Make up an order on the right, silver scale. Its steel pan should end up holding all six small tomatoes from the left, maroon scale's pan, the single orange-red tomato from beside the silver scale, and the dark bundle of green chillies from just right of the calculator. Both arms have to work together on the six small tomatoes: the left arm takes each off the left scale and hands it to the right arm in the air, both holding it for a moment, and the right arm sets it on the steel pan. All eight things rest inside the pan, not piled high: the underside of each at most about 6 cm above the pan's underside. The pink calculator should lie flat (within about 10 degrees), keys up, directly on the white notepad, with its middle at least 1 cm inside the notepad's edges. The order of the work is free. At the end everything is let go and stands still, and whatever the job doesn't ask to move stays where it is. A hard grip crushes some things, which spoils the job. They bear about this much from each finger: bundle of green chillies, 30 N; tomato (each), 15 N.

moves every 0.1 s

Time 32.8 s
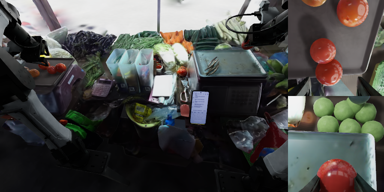C551 R605578374504579561600500493033 L378581376483591539492460591052

R515501498498508500500 L490526494492497499500
R512500497499506499500 L494521493493498499500
R511499497500505499500 L495519493493498499500
R510498498500505499500 L495518492493498499500
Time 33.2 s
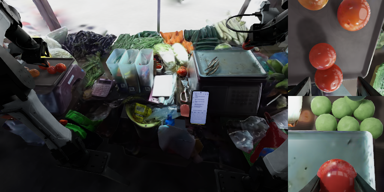C551 R606578374505581559600501491033 L377583376482591538491460591052

R510498499500505499500 L496519491492498498500
R509498499500504499500 L496517492493498498500
R506498500 L498513493495499499500
R503500500 L500507494497499499500
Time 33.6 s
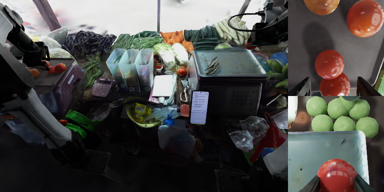C551 R608577374507580559599500487033 L376587375483593534490464593052

L501501497
L501497499
L500497500
L500497500
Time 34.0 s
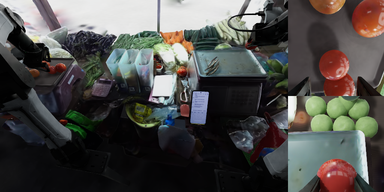C551 R608578374508581559599500487033 L376588374483593532489466593052

L500496501
L500496501
L500496501
L500496501
L500497501
L500498501
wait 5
R500510504 L499508503
R501521509 L497517505
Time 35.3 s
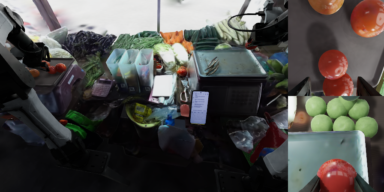C551 R608578374508580559599500487033 L376588374483593533489465593052

R501531513 L496525506
R501538515 L496529507
R501534516 L496523507500500500495
R501526515 L496520507500500500495
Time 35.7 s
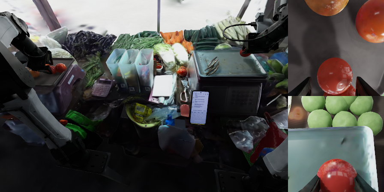C551 R609588376507582557599500487033 L375593375483593533489465593050

R501516513503500499500 L497516505500500500495
R500511510503500499500 L498515503499500499495
R499507507 L499513501498500499495
R499507504 L500512500
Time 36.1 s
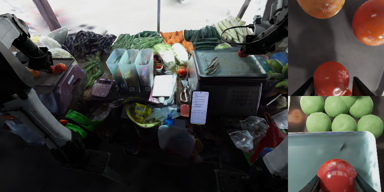C551 R610591379508580559599500487033 L375593377482592534490463592042

R499507502 L500513500
R499508501 L500513500
R498508501 L501512499
R498508501 L501509499
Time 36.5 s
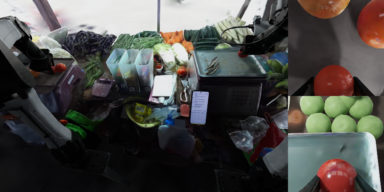C551 R610591379508580559599500487033 L375596377483593533489465593042

R499506500 L500503500
R499503501
hold
R499501501500500500519 L500499500500500500495
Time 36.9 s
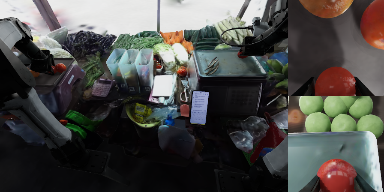C551 R610592379508580559599500486036 L375597377483593532489466593041

R499501500500500500519 L500499500500500500495
R498502499500500500511 L500499500500500500495
R498502499 L500499500500500500495
R498495497 L500499500500500500495
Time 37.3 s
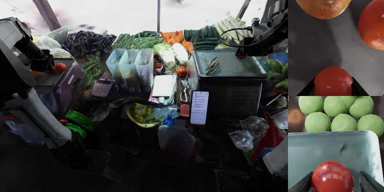C551 R610593379508580559599500486051 L374597377483593533489465593034

R499487495501499500500 L500499500500500500495
R499474490503498500500 L500499500500500500495
R498462486505497500500
R494444480509494499500
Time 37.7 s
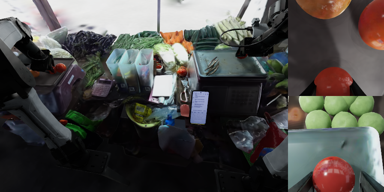C551 R609592378508581559599500487051 L374597377483593533489465593031

R488428476513490498500
R472434472515483497500
R458448470516477496500
R444471470514471496500 L501491499
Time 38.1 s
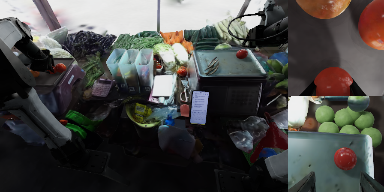C551 R602575370502572569600498499051 L374597377483593532489465593031

R436486475513468495500 L502482498
R432489480514466495500 L504464495
R433486481516466495500 L506452492
R434481480518466495500 L525451488505508499500
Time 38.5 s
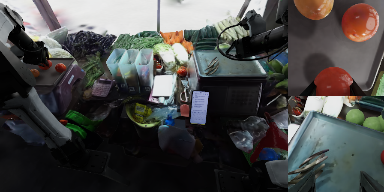C551 R581577362482567572595494530051 L374585377481592536490462592031

R434479480519466495500 L544457483508516498500
R434479479520465495500 L564473480512525496500
R434481479520465496500 L576476484517531497500
R434483479521464497500 L585480489523537497500
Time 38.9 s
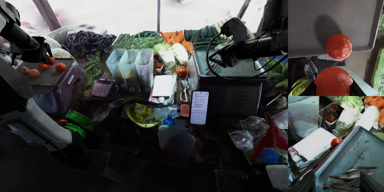C551 R561575356460558571580484558051 L391578368493589545506456589031

R433484480522463499500 L587481496529541497500
R435483481524462501500 L590482498533544497500
R436482482525462502500 L592480498536546497500
R440481484527462504500 L593479497539548496500
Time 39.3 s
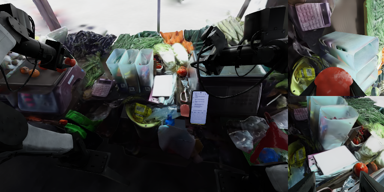C551 R541575352436546561556473578051 L418577363520576562535435568031

R441481486527461506500 L593478495541548496500
R445486489526461507500 L592479492542548495500
R447489489525462508500 L592478489543549494500
R451488487525463509500 L590477487543549494500
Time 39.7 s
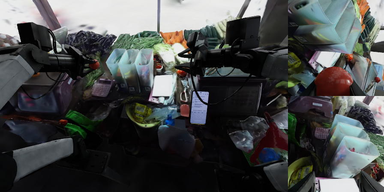C551 R524575351415531543529459586051 L446579358554553565551418525031

R455486486524464509500 L589475484544548493500
R461485486523467509500 L585474482544546493500
R465482488522469509500 L581473480544544492500
R469479488521473509500 L571472481542540492500
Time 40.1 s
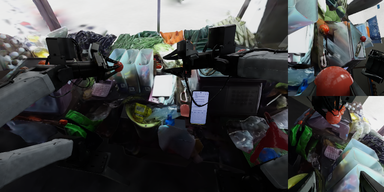C551 R511576349404520520507447584051 L472579353583531546545413478031

R473480489519475508500 L563475482538536492500
R479484489516479507500 L551477483534530492500
R483486490514482506500 L542478482530526492500
R487489490511485505500 L533480482526521493500
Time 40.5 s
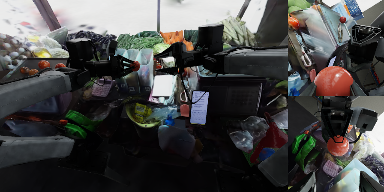C551 R504574348401513505495436577051 L488577350595518526530419449031

R488489491510486504500 L528483483523519494500
R493490493507490503500 L519485485519514495500
R497491494505493502500 L511486488515510496500
R500494495503495501500 L505484490513507496500
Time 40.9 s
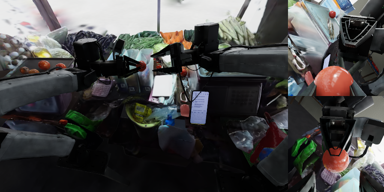C551 R502573347401511498492432573051 L492577348597514519523424440031

R500494496502496501500 L504485490511506496500
R500494496501496501500 L504487491510505497500
R500495496501497501500 L504488491509505497500
R500497497 L503490492507504497500
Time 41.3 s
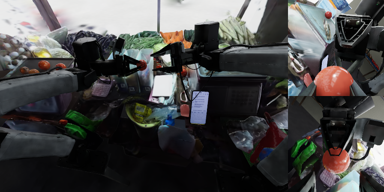C551 R501572347401510496490430571051 L493574347598511516519427435031

R500499498 L501492494505503498500
L500495496503501499500
L499499497
hold
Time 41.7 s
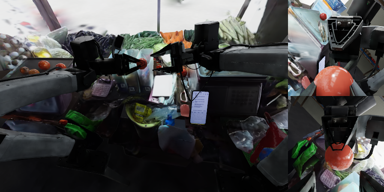C551 R501572346401510495490430571051 L494572346599509515517430431031

L500503500
L500503501
L500502501
L500502501
L500502501
L500502501
L500502501
L500502501
L500502501
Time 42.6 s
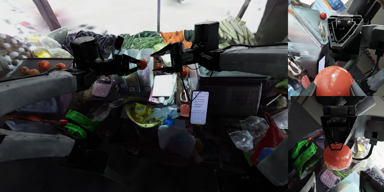C551 R501572346401510495490430571051 L494572346598509515517429431031

hold
hold
hold
R491500499
R482500498
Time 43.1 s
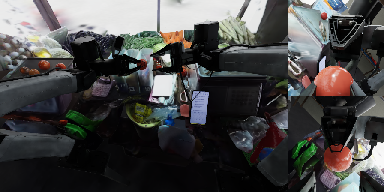C551 R500572346401510495489430571051 L494573346598509515517429432031

R475501498
R473500500
R480498504500502500495
R486497505500503500495
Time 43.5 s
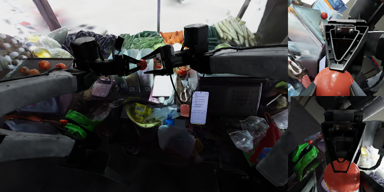C551 R493572344401510493488430571048 L494573346598510515517429432031

R493497505500503500495
R496498504500502500495
R498498504
R499499504
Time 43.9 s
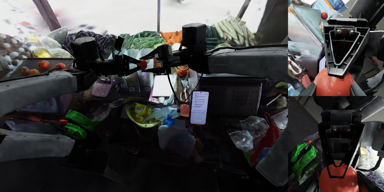C551 R491572344401510493488430571042 L494573346598510515517429432031

R499499503
R499499503
R499499502
R500499502
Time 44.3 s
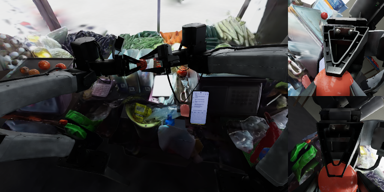C551 R491572345401510494489430571042 L494573346598510515517429432031

hold
R500499500500500500495
R500499500500500500495
R500500500500500500495
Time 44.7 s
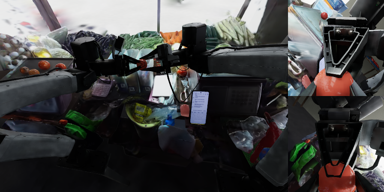C551 R491572345401510495489430571037 L494573346598510515517429432031

R500500500500500500495
R500500500500500500495
R500500500500500500495
R500500500500500500495
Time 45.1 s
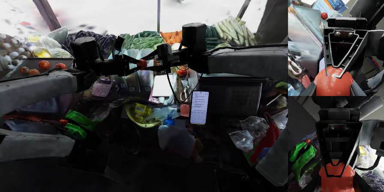C551 R491572345401510495489430571032 L494573346598509515517429432031

hold
hold
hold
R500500500500500500508
hold
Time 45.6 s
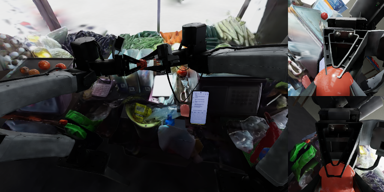C551 R491572345401510495489430571031 L494573346598509515517429432031

hold
hold
L500500500500500500524
L500500500500500500524
L500500500500500500514
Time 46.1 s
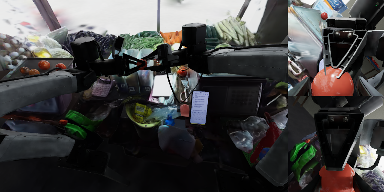C551 R491572345401510495489430571031 L494573346598509515517429432054

hold
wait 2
R509499500 L490499498
R517498501 L479498497
R536497502498503500500 L459497495500499501500
